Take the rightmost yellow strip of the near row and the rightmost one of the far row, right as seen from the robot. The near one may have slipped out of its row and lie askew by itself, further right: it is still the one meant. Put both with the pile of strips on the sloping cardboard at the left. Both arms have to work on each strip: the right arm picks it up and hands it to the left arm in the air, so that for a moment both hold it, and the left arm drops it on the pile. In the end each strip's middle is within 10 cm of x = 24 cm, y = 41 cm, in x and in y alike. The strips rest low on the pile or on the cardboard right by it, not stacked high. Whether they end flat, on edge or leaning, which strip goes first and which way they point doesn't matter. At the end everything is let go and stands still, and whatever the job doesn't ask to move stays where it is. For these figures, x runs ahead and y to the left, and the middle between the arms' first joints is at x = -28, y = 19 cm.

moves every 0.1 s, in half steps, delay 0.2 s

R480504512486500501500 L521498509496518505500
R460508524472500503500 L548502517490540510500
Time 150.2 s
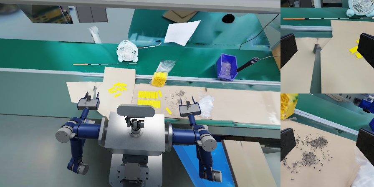C563 R601788389507536593595469505086e603774252 L400788401503536593600498498086e387773261

R442508532463502503490 L554502519487546513500
R433510538456502503490e404568685 L556502520487548513500
R429508542455502504490 L556502520485550511500e332426628
R426506545455502507492 L554500519486550514500e349402642
R426506543456502506490 L552502519486548514500
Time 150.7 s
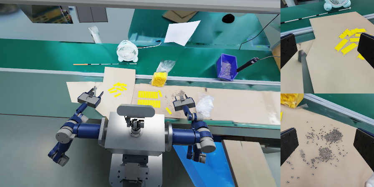C563 R585793396506568573596475515074e589784284 L413787407535547581591505458086e354763282

R423504543456502506492 L549502520487546513500
R426510540454502506490 L547502518487546513500
R424508541454500506492 L546500520487546515500
R427514538455500504490 L541498523487546515500
R428518537455500504492 L541494523487546513500e523434613
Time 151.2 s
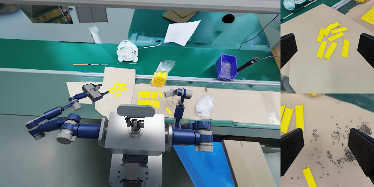C563 R566797407503593537597488522060e569774327 L428787411559561553562507422086e332736320

R438530531459500505492 L545484527487544510500
R450536526465500505493 L552482528485544509500
R472536515483500502494 L546492520486540507500
R488534505497500500495 L543492514489536507500e572536576
R496520502 L523498506493520505500e545524540
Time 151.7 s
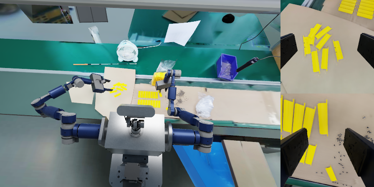C563 R552806415501600505597498524047e561758346 L439786417567573518523502403086e339726347

R497504500 L507502498
L497506497
L496506499
L496506499
L496508499
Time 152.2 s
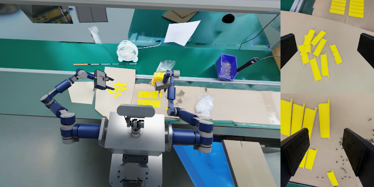C563 R552809414501600504597498524046e561758346 L443785419566574510515501401086e347730355

L498504499
hold
hold
R501522493500498500488
R503546487500494500488
R503554487500496500495
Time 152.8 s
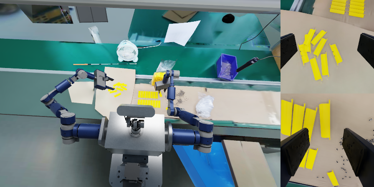C563 R552810414501600505597498523038e561759345 L442785419566574510515500401086e347730355

R504554493500498500500
R501542496
R500530497
R500520500
R500512500
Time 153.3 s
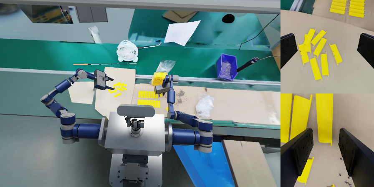C563 R552822412500600505597499526035e562763341 L442785419566574510515500401086e347730355

R500506500
hold
hold
hold
hold
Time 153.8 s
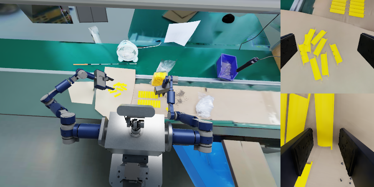C563 R552824412500600504596498526035e562764341 L442785419566574510515500401086e347730355

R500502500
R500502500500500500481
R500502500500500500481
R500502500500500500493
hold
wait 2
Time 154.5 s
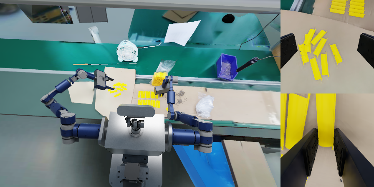C563 R552824412500600504596498526020e562764341 L442785419566574510515500401086e349730357

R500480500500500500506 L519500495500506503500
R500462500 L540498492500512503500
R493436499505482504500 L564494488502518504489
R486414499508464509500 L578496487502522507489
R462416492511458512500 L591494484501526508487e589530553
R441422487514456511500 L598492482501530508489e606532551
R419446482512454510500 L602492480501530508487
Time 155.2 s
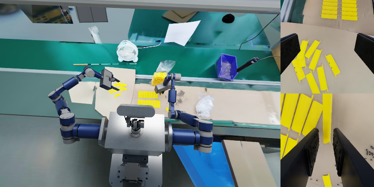C563 R549807412493599509588501547018e563763342 L459785415562578499497501400071e360732365

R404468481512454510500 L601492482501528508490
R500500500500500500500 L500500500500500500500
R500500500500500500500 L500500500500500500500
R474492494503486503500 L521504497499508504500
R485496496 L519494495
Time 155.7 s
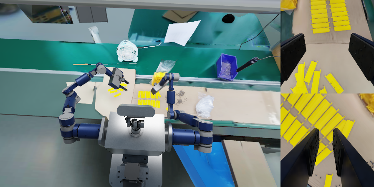C563 R536800409486598513574502567018e561763341 L473785413557581490482500402060e377734373

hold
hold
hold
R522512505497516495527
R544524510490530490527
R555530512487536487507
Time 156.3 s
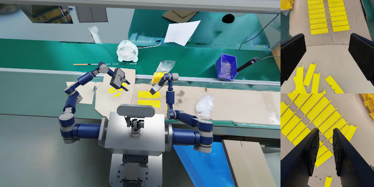C563 R535800409486598513575502566037e560762342 L476784412557581488480500402060e380734374

R558532514487540487500
R548526511490534490500
R538520508492526491500
R520510504495514496500
R504502501
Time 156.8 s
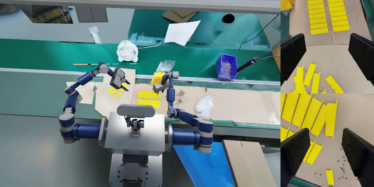C563 R549808411500600504593499538044e561760344 L476784412557581488480500402060e380734374

hold
hold
hold
R502524494500500500483
R504546485500500500483
R504556485498500499494
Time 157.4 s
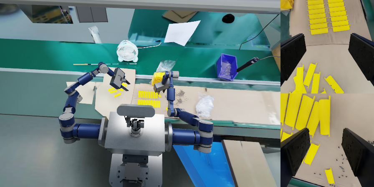C563 R550809412500600505593498536034e561760344 L476784412557581488480500402060e380734374

R503558490
R501544496
R500532497
R501516498
hold
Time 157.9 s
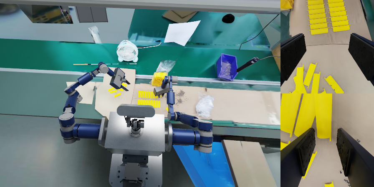C563 R551822409501600504593498536029e562765339 L476784412557581488480500402060e380734374

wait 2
R497500497
R494500498
R497504500
R500508500
R500508500
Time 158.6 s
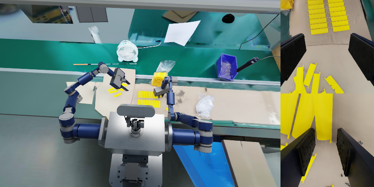C563 R550823409501600504593498536029e562765339 L476784412557581488480500402060e380734374

R501506498
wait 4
R498502499
hold
R500502500500500500485
R500502500500500500485
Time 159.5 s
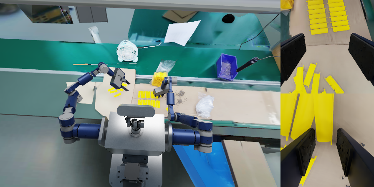C563 R550824409501600504593498536029e562766338 L476784412557581488480500402060e380734374

R502500501501500498494
R502500501501500498494
R500500500500500500494
R500500500500500500504
hold
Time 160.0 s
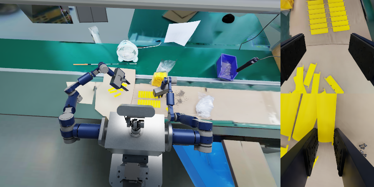C563 R549824409500600504593498537020e562766338 L476784412557581488480500402060e380733374

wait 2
R502484501 L508498499502502501484
R502466501 L515498497502504501484
R496442499503484505500 L524498496502506501494
R490420500510470510500 L528498495500508503500e545516506
R467418496511464512500 L531496494500510503500e555518506
R445420494513458513500 L536498494500512503500
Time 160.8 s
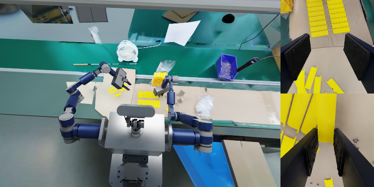C563 R549813408496600507588500547020e562765339 L480784412555582487476501403046e385733375

R425442490513458513500 L536498494500512503500
R409462487513458513500 L534496494500510503500
R406478485511458512500 L529496496500508503500
R408490486511460512500 L529496496502508501500e544506500
R419494488510466510500 L525496495502508501500e541510498
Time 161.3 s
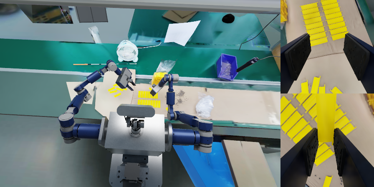C563 R528799406480597513563502578020e561764339 L489783410552584482467500406046e397733377

R429496488508472509500 L522498495502506501500
R445498491508478506500 L518498497502504501500
R460498492506482505500 L515498497499504502500
R480498496502492504500 L508500499
R494498501
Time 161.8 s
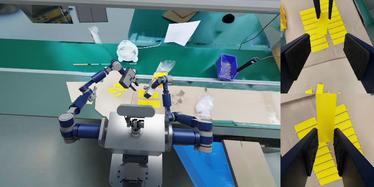C563 R511798403469594514541499591020e557764337 L494783409549585480462500408046e404733378

hold
hold
hold
L508516496500500500491
L516532493500500500491
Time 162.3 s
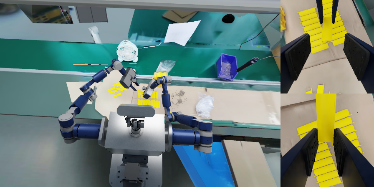C563 R510798403469594514540500592020e557764337 L494783409549585480461500408046e406733378

L519538493
L519538493
L515530491e519528487
L511522493e517526488
L505512497500500500478
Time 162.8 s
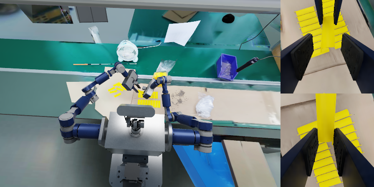C563 R510798403469594514540500592020e557764337 L498792407549585480461500408038e409736376

L503502500500500500478
L502500501500500500492
hold
hold
hold
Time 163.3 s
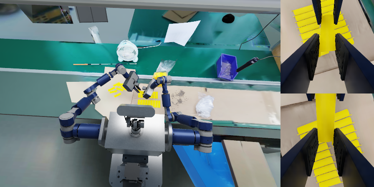C563 R510798403469594514540500592020e557764337 L499793407549585480461500408020e411739375

L500500500500500500506
hold
hold
hold
R500500500500500500525
R500500500500500500525
R501500498501498498508
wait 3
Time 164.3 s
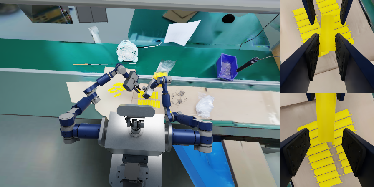C563 R510798403469594514540500592044e558765336 L499793407549585480461500408020e409739375

R520498491 L481502507
R541494482 L462500515
R565496468495512496500 L440504523500494497500
R583498457492524491500 L424508526498488493500
R590502450492528488500 L410516527498482490500
R594504446490528487500 L404520525498480490500
R596506444490530487500 L400526524498480490500e422544459
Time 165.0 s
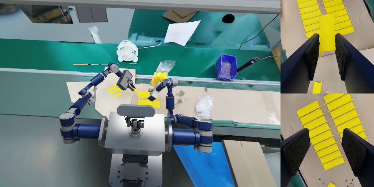C563 R528797393476596514552501585044e563770333 L483794413555582483468502405020e396743372

R594508443490530487500 L403528521496478489500e429542454
R595508441490530487500 L411538517496478489500
R596508444490530487500 L418544515498482490500
R587514448492528488500 L437552510496484492500
R581518453493526489500 L457556508498484493500
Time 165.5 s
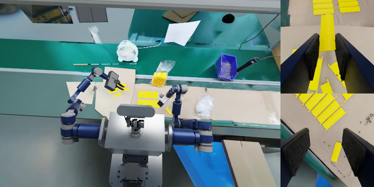C563 R554798378491599509575500567044e572776327 L458803419565575493487502401020e379753362

R563530461492522491500 L477552502498490496500
R547540471494518492500 L490548500
R524540484497508495500 L497536500
R508538494 L499526502
R501522498 L500512500
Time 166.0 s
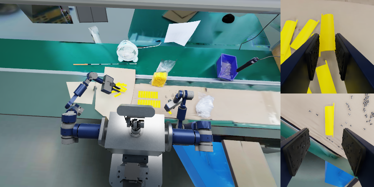C563 R569806369500600505585498552044e578780320 L452815420568573496494500400020e374758356

R500506497
hold
hold
R506524499500498500493 L500500500500500500524
R513548500500496500493 L500500500500500500524
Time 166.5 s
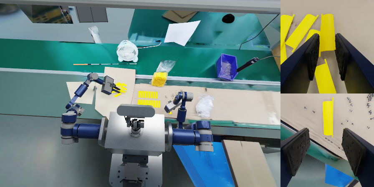C563 R569809369500600504585497552044e579782315 L452817420568573496494500400020e375758356

R511558496 L500502500500500500508
R508558496
R504544498
R501532498
R501520498
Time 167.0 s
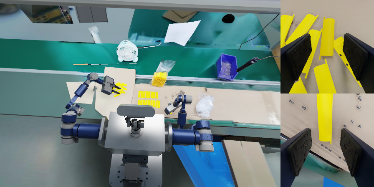C563 R571823369500600504585497553039e581784308 L452817420568573496494500400044e375758356

R501512498
R500506500
hold
hold
hold
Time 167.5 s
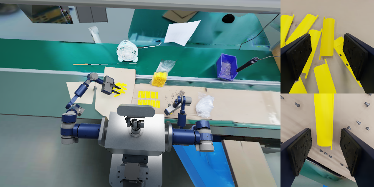C563 R571826369500600504584497553039e581785306 L452817420568573496494500400044e375758356

R500500500500498500477
R500500500500498500477
R500500500500500500492
hold
hold
hold
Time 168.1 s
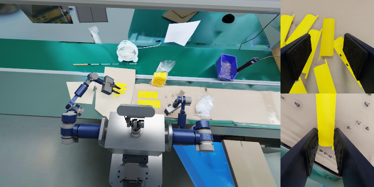C563 R571826369500600504584497554020e581785307 L452817420568573496494500400044e375758357

R500482500500500500506 L497480500
R500462500 L497464500
R493436505503492503500 L497448500500504503500
R488416508503486505500 L498432499502506504500
R464412522506482508500 L510420498503510505500
R439414536510478510500 L524416494502514507500
R418442546510476510500 L545426490502516507500
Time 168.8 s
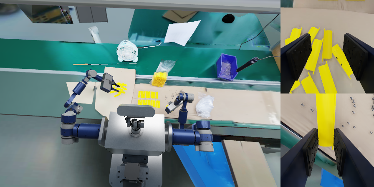C563 R568809371496600506580499561020e580781316 L452802419566575494490501401044e375753360

R404468553507476511500 L561436486502516507500
R399484556507476511500 L574452483504516508500
R398490558510476510500 L582468479504516508500
R397492555508476512500 L585478479502514507500e576486527
R397492555507476511500 L583484481501514508500e580486522
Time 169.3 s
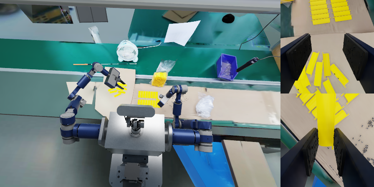C563 R543800385484598512564501577020e570774329 L469787415559580486475502403044e385745370

R404494553508478509500 L575488482502514507500
R410494550508480509500 L568488484503512505500
R422494541506482508500 L558490486501510506500
R432492535505484507500 L550490487502508504500
R449496528503488505500 L539492491500506503500
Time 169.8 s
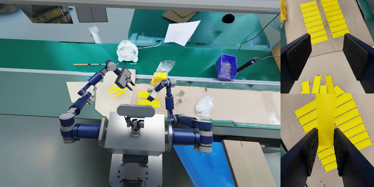C563 R518798398473595514547500588020e561767335 L489784410552583481464501407044e402740375

R461498522502490504500 L530494491500506503500
R478498511 L517496496
R496498502
hold
hold
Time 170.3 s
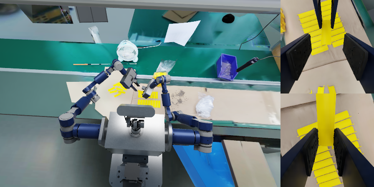C563 R509798403469594514540500592020e558763338 L495783408549585479461501408044e409737376

hold
L507518498500500500492
L515538494500500500492
L518544494
L518542494
L514532496
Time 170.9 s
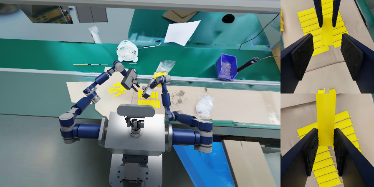C563 R509798403469594514540500592020e558763338 L498789408549585480461501408038e410739375

L509524495
L505512497500500500478
L501502498500500500478
L500500500500500500492
hold
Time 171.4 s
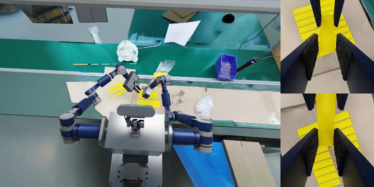C563 R509798403469594514540500592020e558763338 L500794407549585480461501408020e412741374

hold
hold
L500500500500500500506
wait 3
R500500500500500500525
R500500500500500500525
R500500500500500500507
hold
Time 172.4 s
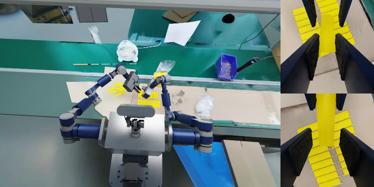C563 R509798403469594514540500592044e558764338 L500794407549585480461501408020e412741374

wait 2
R523496491 L478500508
R545490480500502500500 L456500518
R564486475502514501500 L430504522500492497500
R576482474503524503500 L411506520499484494500
R580478473502526501500 L398512514498478493500
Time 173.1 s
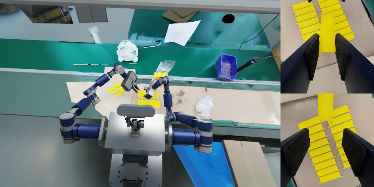C563 R517795400469594516544499590044e561766336 L491794410550584481462502407020e404743372

R580476473500528503500 L390516510496476492500
R573478477500526503500 L388520506496474492500
R568480481502522501500 L387520502499474492500e410546436
R555484483502518501500 L388520501499476492500e418542430
R541488488502514501500 L389520499496474492500
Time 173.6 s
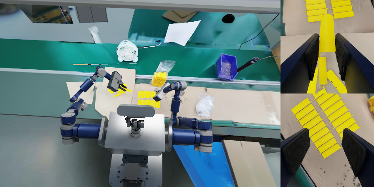C563 R538789393472593524564499577044e567772332 L463797413561579492484503401020e379753362

R521494494500508500500 L391526500496474492500
R504498498 L396530500499476492500
L418544499498478493500
L439556499497482495500
L464556499498490496500
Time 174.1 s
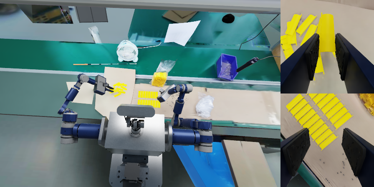C563 R543787391473593526569500572044e569773331 L435805414567574507508502400020e362760345

L484554497
L494538498
L498528499
L500514500
hold
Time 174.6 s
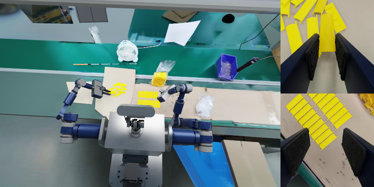C563 R543787391473593526569500572044e569773331 L430817414568573508512500401020e360763339

hold
hold
L500500500500500500520
L500500500500500500520
L500500500500500500507
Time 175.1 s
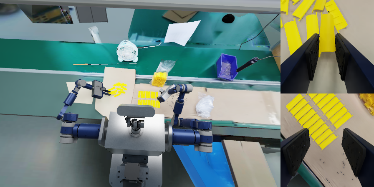C563 R543787391473593526569500572044e569773331 L430818413568573508512500401033e360764339

hold
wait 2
L497468500
L493436499
L474424497
L460418492
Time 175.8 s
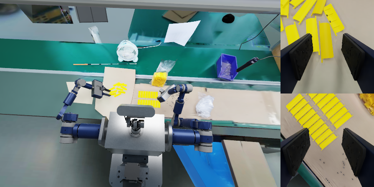C563 R543787391473593526569500572044e569773331 L430811413568573508512500401040e358762339

L457432493
L458448494
L476472498
L494494498
hold
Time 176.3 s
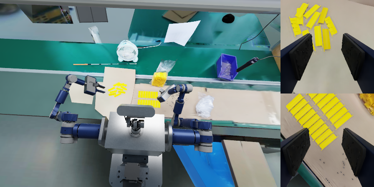C563 R543787391473593526569500572044e569773331 L420795412568573509512501401040e352756339

hold
hold
hold
hold
hold
